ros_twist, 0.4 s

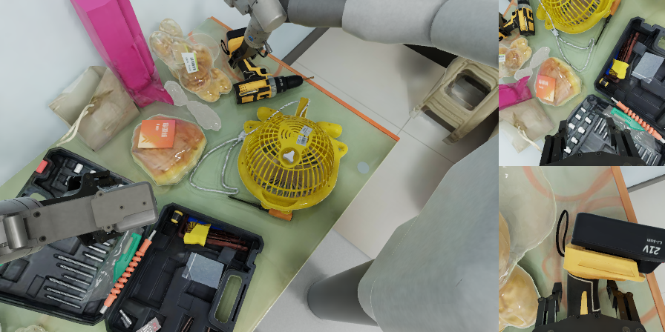R 619 -288 39, 36 -9 -93, -29 -96 -3, 58. L 409 218 321, 11 -49 -86, -74 54 -40, 49. Camera 175 201 758, 27 -31 -91, -76 -65 0

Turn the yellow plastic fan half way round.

right_twist: {linear: {x: -0.080, y: 0.020, z: 0.165}, angular: {x: -0.01, y: 0.03, z: 0.24}}
right_gripper: {position: 0.058}
left_twist: {linear: {x: 0.000, y: 0.000, z: 0.000}, angular: {x: 0.00, y: 0.00, z: 0.00}}
left_gripper: {position: 0.050}
